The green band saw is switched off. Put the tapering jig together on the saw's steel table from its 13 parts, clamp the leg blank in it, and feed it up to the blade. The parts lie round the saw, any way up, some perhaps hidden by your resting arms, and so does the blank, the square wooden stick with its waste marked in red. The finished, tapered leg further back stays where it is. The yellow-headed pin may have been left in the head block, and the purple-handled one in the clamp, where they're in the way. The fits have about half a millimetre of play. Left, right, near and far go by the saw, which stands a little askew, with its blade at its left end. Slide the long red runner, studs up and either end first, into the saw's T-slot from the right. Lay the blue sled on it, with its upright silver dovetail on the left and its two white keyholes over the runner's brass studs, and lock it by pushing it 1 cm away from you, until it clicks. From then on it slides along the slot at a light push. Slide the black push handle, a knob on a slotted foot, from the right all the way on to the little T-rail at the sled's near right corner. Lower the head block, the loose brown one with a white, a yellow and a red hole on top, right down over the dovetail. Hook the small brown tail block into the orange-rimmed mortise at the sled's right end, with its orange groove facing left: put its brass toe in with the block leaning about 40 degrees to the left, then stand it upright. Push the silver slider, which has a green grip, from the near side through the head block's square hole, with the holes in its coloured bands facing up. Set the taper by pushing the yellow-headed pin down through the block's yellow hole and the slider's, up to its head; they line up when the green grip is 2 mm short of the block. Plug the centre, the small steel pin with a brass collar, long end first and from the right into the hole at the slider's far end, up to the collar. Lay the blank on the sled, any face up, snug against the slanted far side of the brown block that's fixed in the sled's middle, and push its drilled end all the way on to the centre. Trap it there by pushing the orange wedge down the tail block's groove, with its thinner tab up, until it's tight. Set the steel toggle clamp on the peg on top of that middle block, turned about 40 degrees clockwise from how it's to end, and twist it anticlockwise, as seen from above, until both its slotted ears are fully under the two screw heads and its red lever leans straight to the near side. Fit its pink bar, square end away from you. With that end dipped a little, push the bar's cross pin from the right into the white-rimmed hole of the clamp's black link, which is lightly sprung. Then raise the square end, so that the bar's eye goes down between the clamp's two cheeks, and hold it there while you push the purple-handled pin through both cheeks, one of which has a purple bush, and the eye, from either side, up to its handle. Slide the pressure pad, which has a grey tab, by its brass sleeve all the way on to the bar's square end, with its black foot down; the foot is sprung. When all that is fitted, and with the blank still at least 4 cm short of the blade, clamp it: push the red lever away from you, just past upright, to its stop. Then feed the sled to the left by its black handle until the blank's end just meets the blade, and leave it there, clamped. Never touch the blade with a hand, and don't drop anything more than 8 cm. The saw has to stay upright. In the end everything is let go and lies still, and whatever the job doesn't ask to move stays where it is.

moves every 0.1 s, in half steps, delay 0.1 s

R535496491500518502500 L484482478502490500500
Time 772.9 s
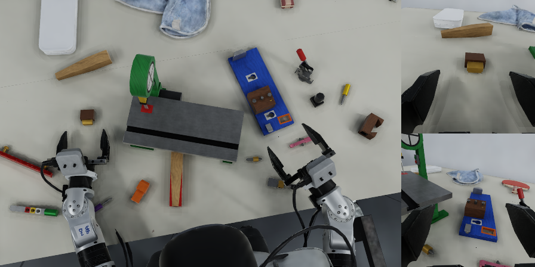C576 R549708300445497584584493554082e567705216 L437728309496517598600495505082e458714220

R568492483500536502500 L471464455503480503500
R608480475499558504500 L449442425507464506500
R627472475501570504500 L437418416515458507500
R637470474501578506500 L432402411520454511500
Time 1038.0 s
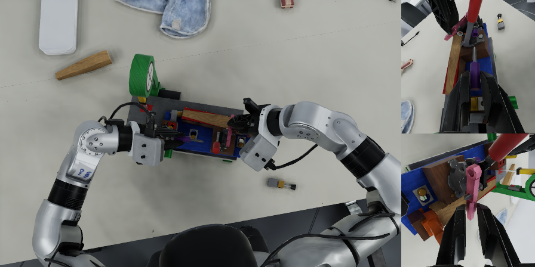C576 R517698303434573517435433536011e580668265 L495701298588546512486549414010e440686249

hold
R496500499
R494500499
R492500500502498500490
R490502500
R492502500
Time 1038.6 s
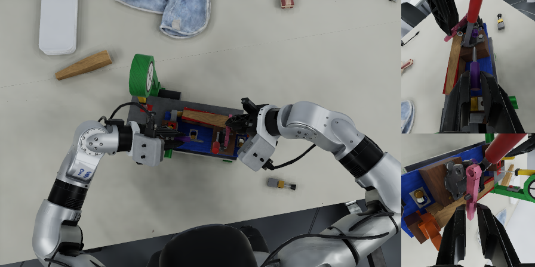C576 R516698303433573516435432536011e580668266 L495701298588546512486549414010e440686249

R491502502502496500490
R494500501
hold
hold
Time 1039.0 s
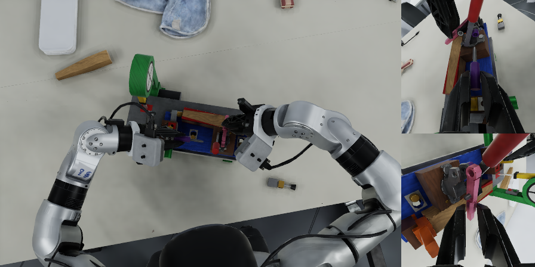C576 R515698303433572515435432535011e579669266 L495701298588546512486549414010e440686249

hold
R500498500511500496490
R502498502517502496490
R502498502522502495490
R502498502522502495490
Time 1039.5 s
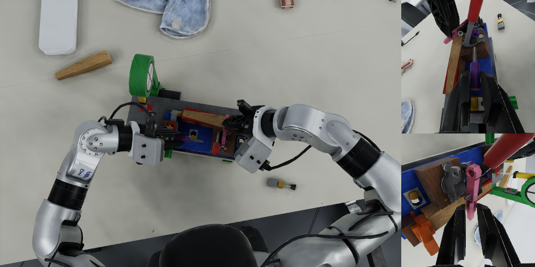C576 R515698303434572521434431529011e580668265 L495701298588546512486549414010e440686249

R503498503522502495490
R503498503521502497490
R502498502521502497490
R502498502521500497490
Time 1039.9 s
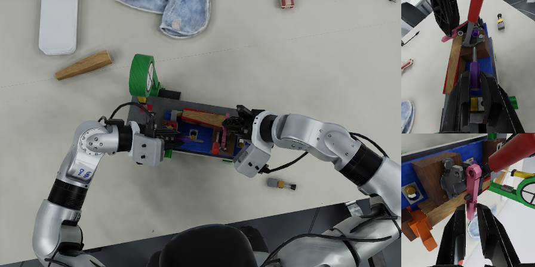C576 R515697303436570530433429521011e581666263 L495701298588546512486549414010e440686249

R502498502522500495490
R502496502522500495490
R502498500515502497490
R502500500508502500490
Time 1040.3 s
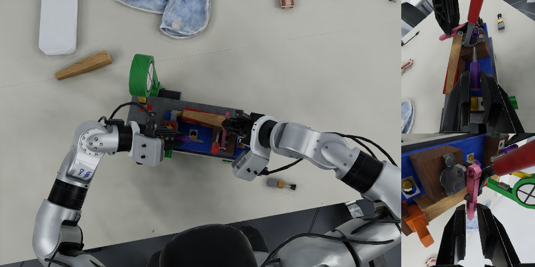C576 R515696303438568538431429513011e582665262 L495701298588546512486549414010e440686249

hold
hold
hold
R502500500509500498490
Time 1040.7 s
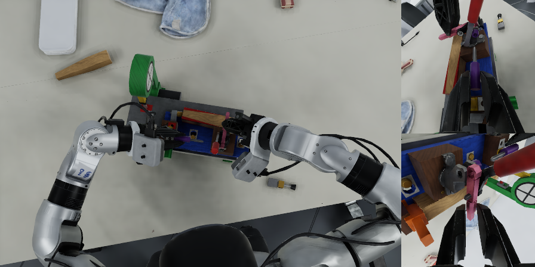C576 R515696303437567539431429512011e583665261 L495701298588546512486549414010e440686249

R502498500517502498490
R502496500523502497490
R502496498523502497490
R502496500523502497490
